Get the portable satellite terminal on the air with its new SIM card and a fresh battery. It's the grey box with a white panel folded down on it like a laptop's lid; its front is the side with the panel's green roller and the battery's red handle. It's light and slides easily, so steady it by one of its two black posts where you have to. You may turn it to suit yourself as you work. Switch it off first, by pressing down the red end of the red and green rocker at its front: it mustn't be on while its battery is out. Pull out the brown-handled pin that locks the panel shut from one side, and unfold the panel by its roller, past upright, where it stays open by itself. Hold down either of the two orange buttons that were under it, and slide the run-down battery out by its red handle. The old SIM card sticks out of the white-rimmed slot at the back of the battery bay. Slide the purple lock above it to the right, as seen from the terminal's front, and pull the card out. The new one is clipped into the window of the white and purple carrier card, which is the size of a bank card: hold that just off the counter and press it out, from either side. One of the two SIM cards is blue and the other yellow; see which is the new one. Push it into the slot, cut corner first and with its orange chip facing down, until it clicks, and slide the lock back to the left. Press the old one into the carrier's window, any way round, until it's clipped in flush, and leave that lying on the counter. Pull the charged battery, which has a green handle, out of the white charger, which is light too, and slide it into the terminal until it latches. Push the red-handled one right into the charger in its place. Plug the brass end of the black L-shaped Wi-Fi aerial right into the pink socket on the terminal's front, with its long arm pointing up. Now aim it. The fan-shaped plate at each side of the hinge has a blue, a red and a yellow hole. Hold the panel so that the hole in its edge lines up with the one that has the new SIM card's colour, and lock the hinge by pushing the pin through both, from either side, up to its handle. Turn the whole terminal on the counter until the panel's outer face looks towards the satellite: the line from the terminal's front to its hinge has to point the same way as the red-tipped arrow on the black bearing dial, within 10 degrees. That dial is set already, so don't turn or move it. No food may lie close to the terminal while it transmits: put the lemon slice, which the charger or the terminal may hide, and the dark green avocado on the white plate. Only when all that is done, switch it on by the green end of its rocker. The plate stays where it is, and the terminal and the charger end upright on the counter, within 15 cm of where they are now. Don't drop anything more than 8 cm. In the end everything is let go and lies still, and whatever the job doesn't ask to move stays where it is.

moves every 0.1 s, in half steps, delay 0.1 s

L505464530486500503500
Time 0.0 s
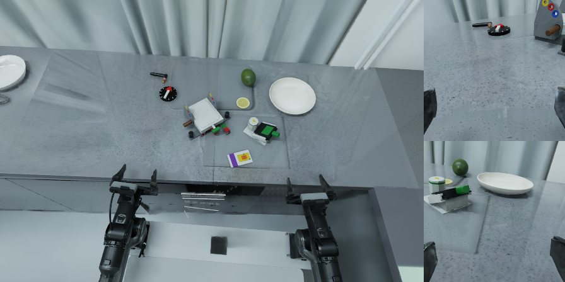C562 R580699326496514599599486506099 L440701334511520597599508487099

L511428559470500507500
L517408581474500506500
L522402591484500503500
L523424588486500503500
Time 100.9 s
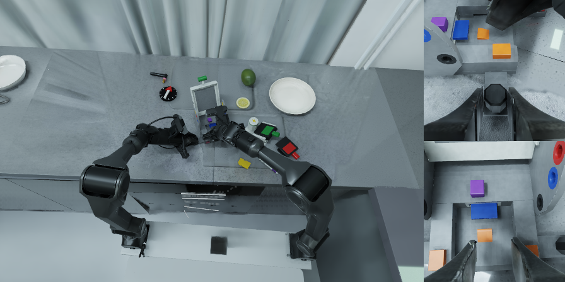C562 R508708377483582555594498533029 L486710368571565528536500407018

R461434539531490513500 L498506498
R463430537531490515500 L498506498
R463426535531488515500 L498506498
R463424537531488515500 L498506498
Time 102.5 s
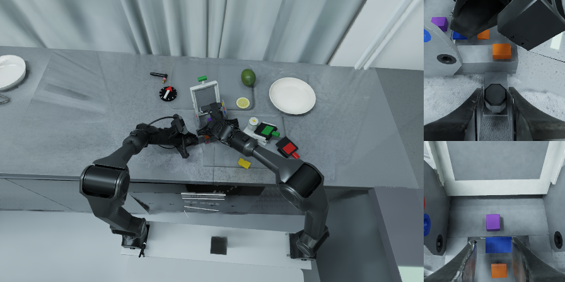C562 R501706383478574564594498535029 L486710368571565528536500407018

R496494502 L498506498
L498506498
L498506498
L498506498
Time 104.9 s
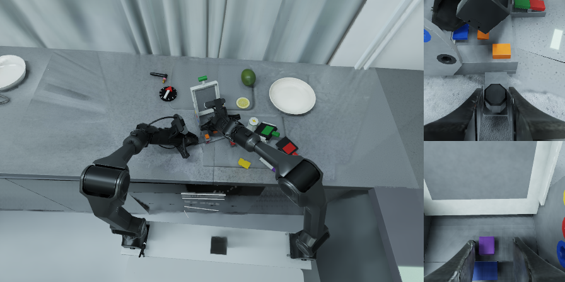C562 R503708389475572565593500536032 L487710368571564527536500407018

R500506476498502498505 L498506498
R504508478498502498505 L498504498
R506508477 L498504498
R506508477 L498504498
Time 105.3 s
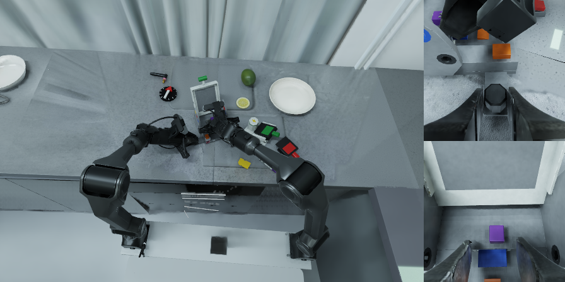C562 R503708386475572565593500536038 L487710368571564527536500407018

R506508479 L498504498
R505508486 L498506498
R503508490 L498504498
R501506494 L498504498
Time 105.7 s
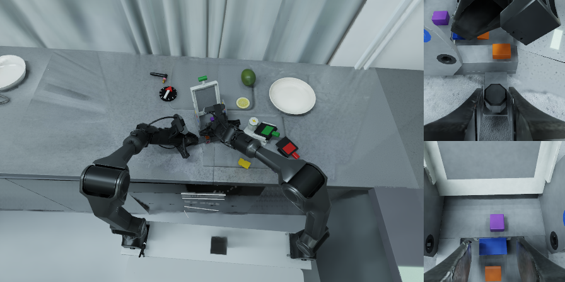C562 R503708384476572565594500535038 L487710368571564527536500407018

R502506496 L496504498
R502506496 L498504498
R502508496 L498506498
R502506496 L498504498
R502504498 L498504498
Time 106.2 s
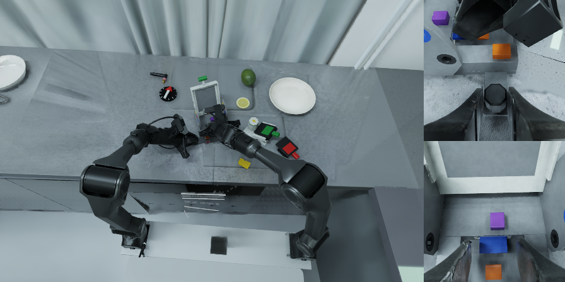C562 R503708383476572565594500535038 L487710368571564527536500407018

L496506498
L498506498
L498504498
R500508500 L498504498
R500514502 L498504498
R498518502500500498500 L498506498
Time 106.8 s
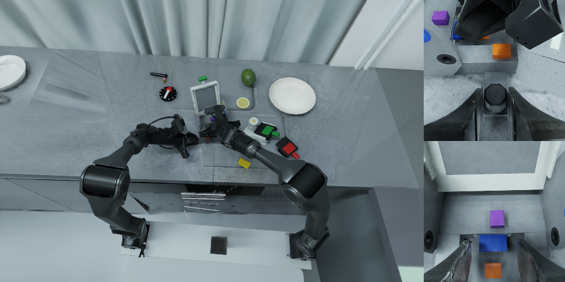C562 R504709383476572565594500535038 L487710368571564527536500407018

R496516504 L498504498
R496520502 L498504498
R498526502 L496504498
R498524502 L498506498
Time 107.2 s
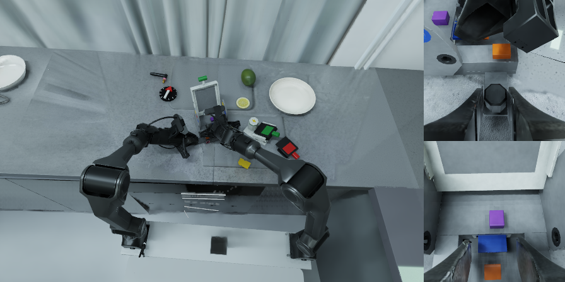C562 R504709383476572566594499535038 L487710368571564527536500407018

R498520500 L498506498
R498516500 L498504498
R500514500 L496504498
R500514500 L496504498
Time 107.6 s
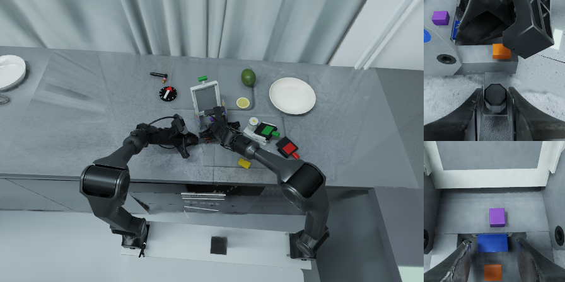C562 R503711383476572566594499535038 L487710368571564527536500407018

R500514500 L498506498
R500512502 L498506498
R500508500 L498504498
L496504498
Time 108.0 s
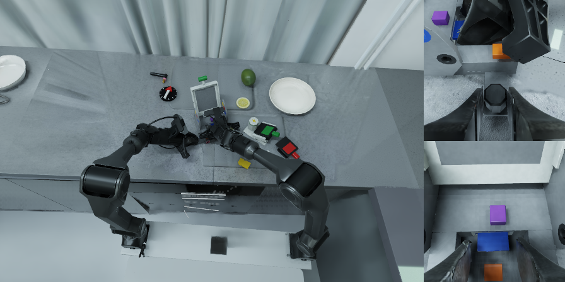C562 R503712383477572565594499535038 L487710368571564527536500407018

L498504498
L498506498
R500498500500502500461 L496504498
R500498500500502500461 L498504498
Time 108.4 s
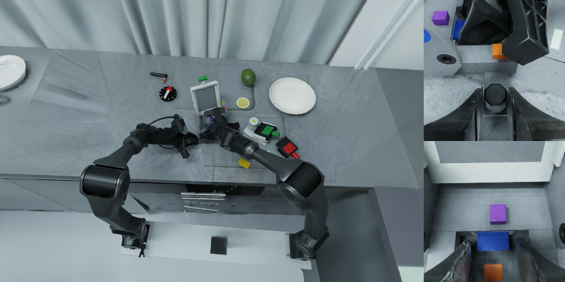C562 R503712383477572565594499535032 L487710368571564527536500407018

R500500502500500500474 L498504498
R500498502500500498474 L498504498
R500498500500500498474 L498504498
L498504498
L498504498
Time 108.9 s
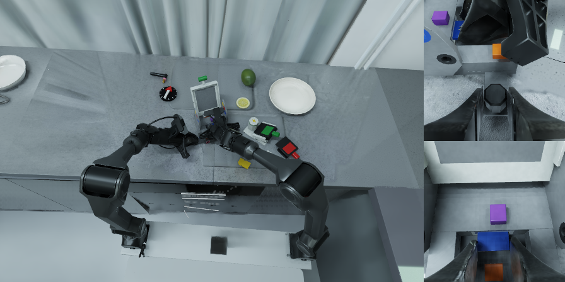C562 R503712383477572565594499534027 L487710368571564527536500407018

L498504498
L498504498
L498504498
L498504498
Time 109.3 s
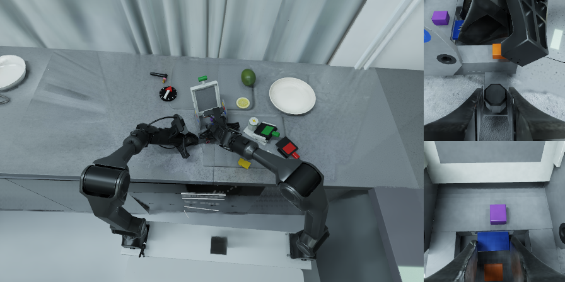C562 R503712383477572565594498534027 L487710368571564527536500407018

L498504498
L498504498
R502500498 L494504501500496500490
R504502496 L492504505500494500490
R503502492 L491504507500492500490
R503502490 L487504509498488502490
R505504488 L485504511498486502490
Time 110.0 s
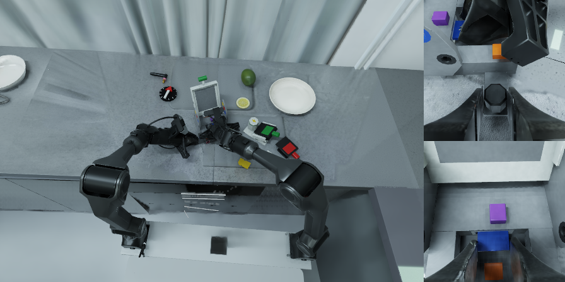C562 R503712383477572565594499534027 L487710368571564528536500407018

R507504485 L485504513498484500490
R507504487 L485504513498486500490
R507504489 L485504511498486500490
R505504492 L485504511498488500490
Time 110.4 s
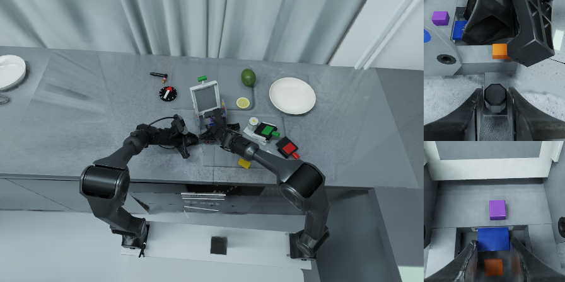C562 R504712383477572565594499535027 L487710368571564528537500407018

R505502494 L485504511498488500490
R505502494 L487504511498488500490
R506502496 L487504511498488500490
R504502496 L487504511498488500490
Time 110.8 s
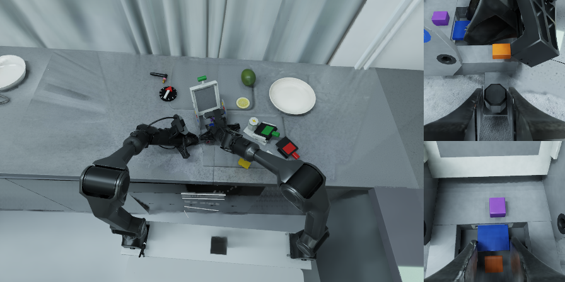C562 R504712382477572565594499535027 L487710368571564528537500407018

L487504511498488500490
L487504511498488500490
L485504511498488500490
L485504511498488500490
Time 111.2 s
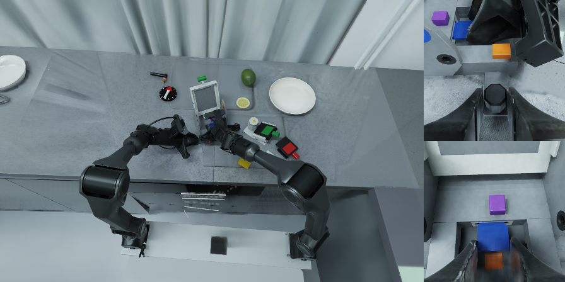C562 R504712381477572565594499535026 L487710368571564529537500407018

R503504492 L489504509498490500490
R507504483 L491504507498492500490
R510504479 L492504505498494502490
R508504479 L492504505498496500490
R507504485 L492504505
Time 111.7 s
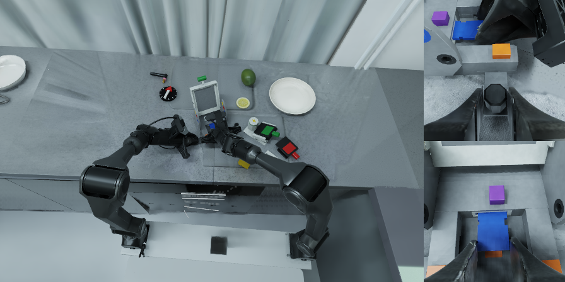C562 R505712379477572565594498535026 L487710368571564529537500407018

R505502488 L492504503498496502490
R505500490 L492504503498498502490
R503496488 L494504502
R501496492 L496504500498500502490
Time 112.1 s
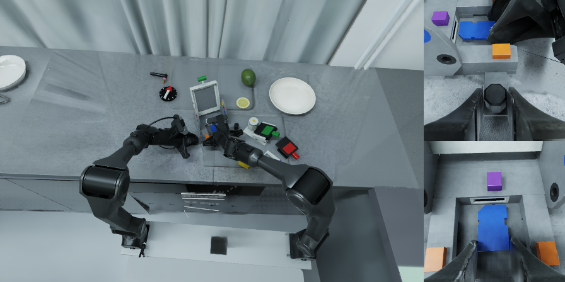C562 R507713376478573565594498534026 L487710368571564529537500407018

R500494498 L498504498498502502490
R496494504 L498504498
R496496504 L498504498
R496496504 L498504498
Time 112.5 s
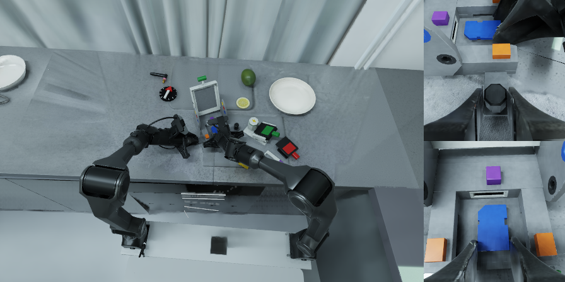C562 R507713375478573565594498534026 L487710368571564528537500407018

R496496504 L498504498
R496496504 L498504498
R496496504 L498504498
R496496504 L498504498
R496496504 L498504498
R498498504 L498504498
R498498502 L498504498
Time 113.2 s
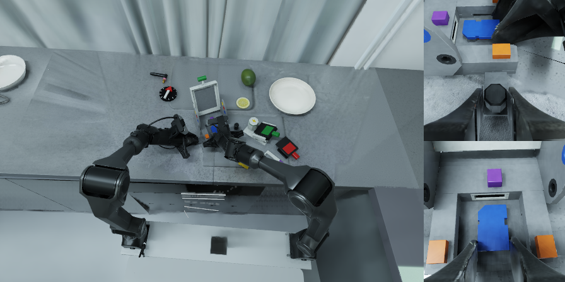C562 R507713375478573565594498534026 L487710368571564528537500407018

L498504498
L498504498
L498504498
L498504498
L498504498
R505488494 L498504498
R507474487 L498504498
R513462485498500500490 L498504498
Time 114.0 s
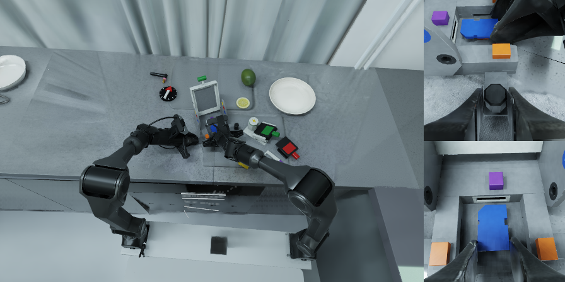C562 R507712375477572565594498535026 L487710368571564528537500407018

R517452483 L498504498
R519448482496498500490 L498504500
R523450484494498501490 L498504498
R533438481492494501490 L498504498
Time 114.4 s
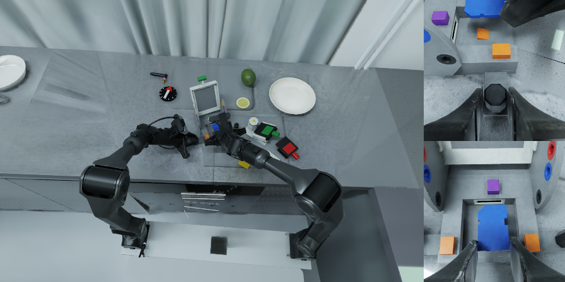C562 R508705373476572565593498536026 L487710368571564528537500407018

R540428477492492501490 L498504498
R555442467490488501490 L498504498
R565462458488484501490 L498504498
R549486466488486501490 L498504498
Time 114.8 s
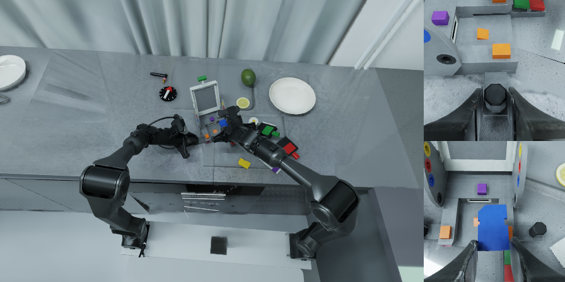C562 R515694370474575561592499539026 L487710368571565528537500407018

R551514464486486499490 L498504498
R553530461484484501490 L498504498
R563538457484482501490 L498504498
R543530466488486503490 L498504498
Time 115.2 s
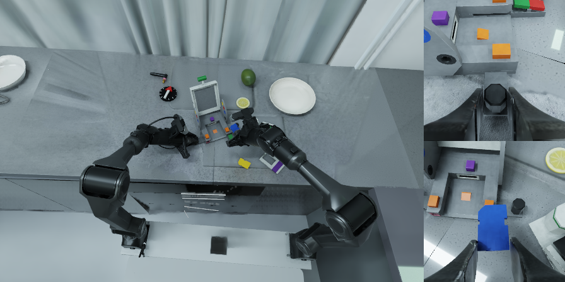C562 R527693364470579553588501548026 L487710368571565528537500407018

R541532468488486503490 L498504498
R545538466486486503490 L498504498
R557546461482484504490 L498504498
R539540467484488505490 L498504498
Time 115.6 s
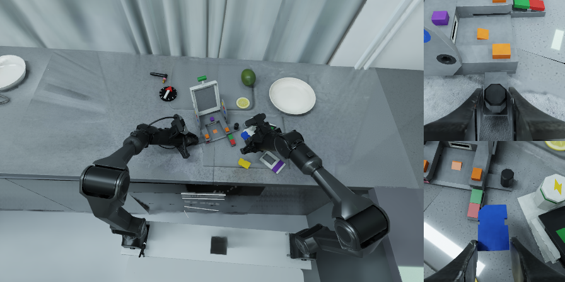C562 R537697358467582546583502556026 L487710368571565528537500407018

R537540467485488507490 L498504498
R543542464483488507490 L498504498
R551548460480486506490 L498504498
R533540465483490507490 L498504498
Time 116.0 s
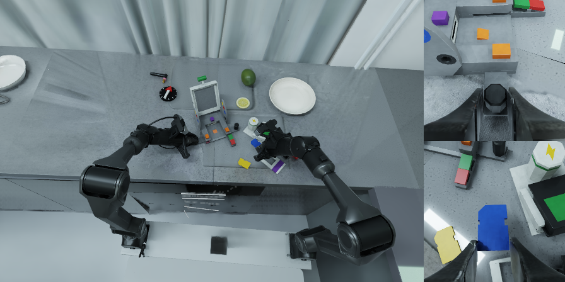C562 R546700354465584541579504561026 L487710368571565528537500407018

R525538468483492509490 L498504498
R522534470483492509490 L498504498
R519534468483494509490 L498504498
R512532471483494511490 L498504498
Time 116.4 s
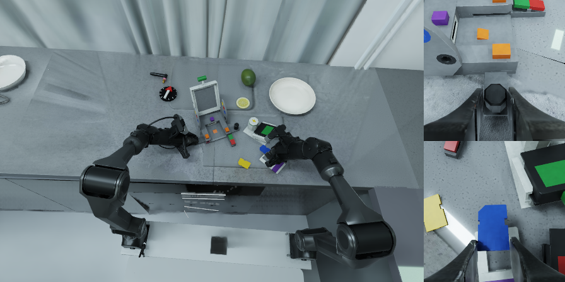C562 R554704350464586535575505566026 L487710368571565528537500407018

R504528474483496513490 L498504498
R498526476483496513490 L498504498
R494526476483498513490 L498504498
R492524479483498513490 L498504498
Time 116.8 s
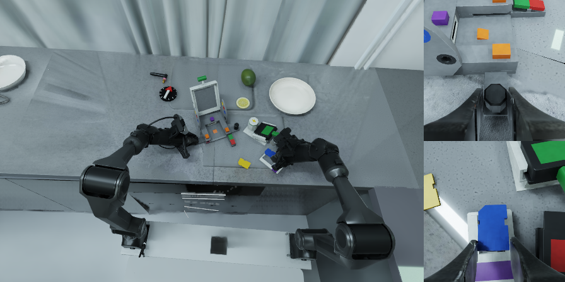C562 R560706348463587532572505569026 L487710368571565528537500407018

R492524479483500513490 L498504498
R490524479483500515490 L498504498
R488524479483500515490 L498504498
R482522481483500515490 L498504498
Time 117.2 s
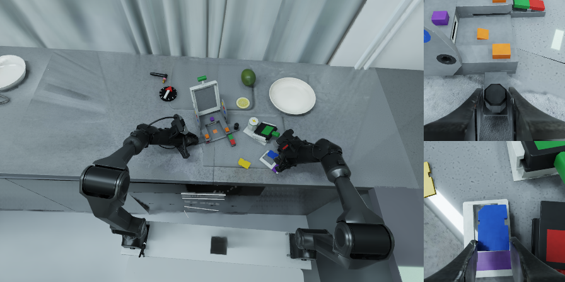C562 R563707347464588530571505570026 L487710368571565528537500407018

R478518482483502515490 L498504498
R475518484483502517490 L498504498
R475518484483502517490 L498504498
R475518486485502515490 L498504498
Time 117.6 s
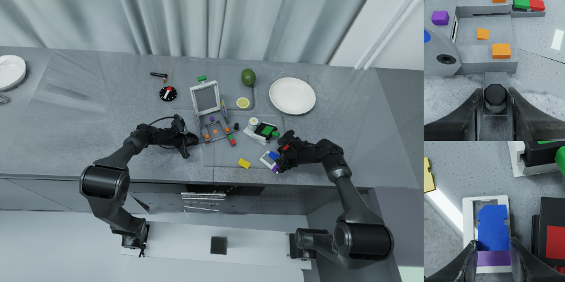C562 R563707346464588529570505571026 L487710368571565528537500407018

R475518486485502515490 L498504498
R479516490487502513490 L498504498
R483510491491502511490 L498504498
R490506495495502506490 L498504498
